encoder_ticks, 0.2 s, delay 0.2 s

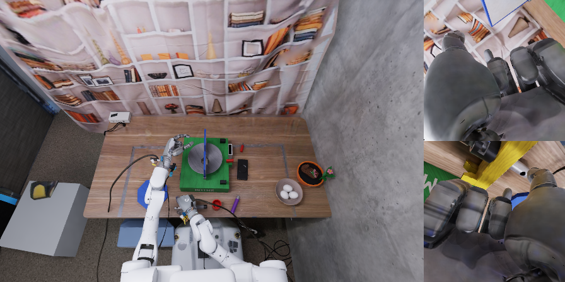R joints -66 -11 -57 -120 -89 -35 39, 338 160 50, 4 26 -96, -100 -6 -5, 33, tips -52 -141 232, -48 -182 231, -19 -137 132, 1 -142 128, 18 -151 119. L joints 52 11 6 -121 3 34 -11, 629 84 308, 32 -91 -28, 86 40 -32, 41, tips -82 139 222, -81 190 223, -42 139 132, -21 145 131, -2 149 119. Camera 58 -13 1304, 49 -2 -87, -1 -100 1
1302,1924,1401,678,1038,1653,2488,33,-52,-141,232,-48,-182,231,-19,-137,132,1,-142,128,18,-151,119,2637,2175,2119,667,2082,2435,1928,41,-82,139,222,-81,190,223,-42,139,132,-21,145,131,-2,149,119

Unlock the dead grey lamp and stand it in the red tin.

1296,1921,1407,716,1067,1663,2438,36,-52,-141,232,-48,-182,231,-19,-138,131,1,-142,128,18,-151,119,2637,2175,2119,667,2082,2435,1928,44,-82,139,222,-81,190,222,-42,139,132,-21,145,131,-2,149,119
